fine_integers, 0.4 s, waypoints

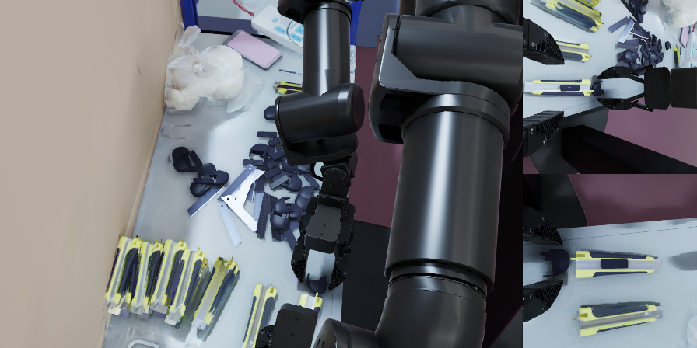R 105 164 20, 1 37 -93, 100 -3 0, 45. L 113 319 113, -3 -73 -68, -100 4 -1, 60. Camera 80 704 1107, 13 -56 -82, -97 -23 0
10543,16350,2028,-20452,-19870,-3922,4450,11259,31905,11278,16939,-17682,7453,6014

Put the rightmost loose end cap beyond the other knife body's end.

11979,13495,6899,-21315,-18976,-4218,4994,11269,31906,11279,16945,-17689,7459,6021
